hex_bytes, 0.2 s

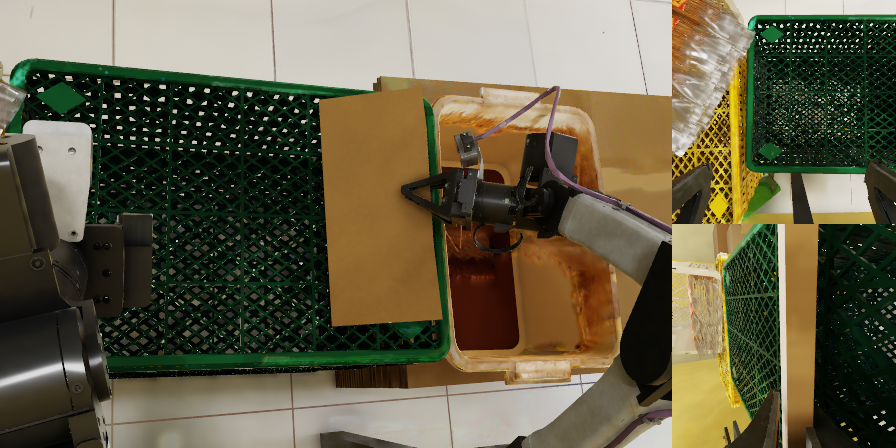R 349 805 258, -86 46 21, 48 88 3, 10. L -67 541 112, -3 88 47, 100 0 6, 90. Camera 862, 28 93 24, 96 -29 0

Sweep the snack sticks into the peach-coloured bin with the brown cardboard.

7FA8018007F67F0804C78800800800800800800000
